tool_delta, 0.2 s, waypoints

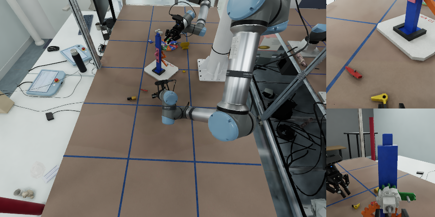R 33 757 1160, -62 27 -74, -76 3 65, 34. L -28 934 781, -23 69 69, 95 2 30, 26. Camera 1006, 0 82 57, 100 0 0

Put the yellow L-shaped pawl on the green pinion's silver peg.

R500500500500500500499 L485494503503497495499
